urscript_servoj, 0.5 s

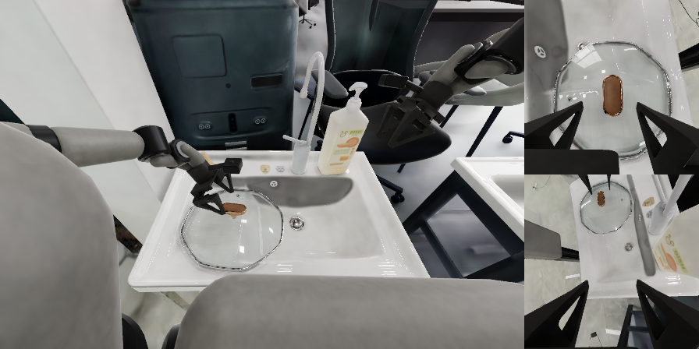R joints -66 67 -51 -96 31 30 -91, 468 -233 215, -22 55 -80, 93 -14 -35, 74. L joints -64 63 -80 -99 26 5 -60, 407 168 37, -19 -50 -84, -98 11 16, 85. Torso joints 560. Base. Camera 65 58 500, 69 2 -72, 2 -100 0
servoj([-1.1485, 1.1736, -0.8916, -1.6703, 0.5349, 0.5285, -1.5863]) # right
rq_move(47) # right
servoj([-1.1165, 1.1050, -1.3949, -1.7305, 0.4564, 0.0895, -1.0463]) # left
rq_move(13) # left
set_torso([0.560])
set_base([0.000, 0.000, 0.0000])

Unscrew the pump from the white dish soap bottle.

servoj([-1.2060, 1.1264, -0.8714, -1.6549, 0.2822, 0.3788, -1.5862]) # right
rq_move(32) # right
servoj([-1.0583, 1.1867, -1.3097, -1.7316, 0.6703, -0.1484, -1.0781]) # left
rq_move(0) # left
